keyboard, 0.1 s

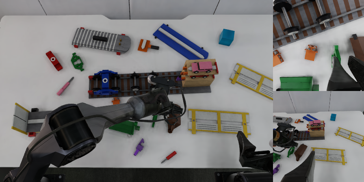R 311 556 107, -4 55 84, 100 2 4, 99. L 76 780 259, 8 96 26, 97 -1 -26, 24. Camera 845, -1 92 38, 100 1 0

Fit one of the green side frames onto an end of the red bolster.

L> f5 w1 x1
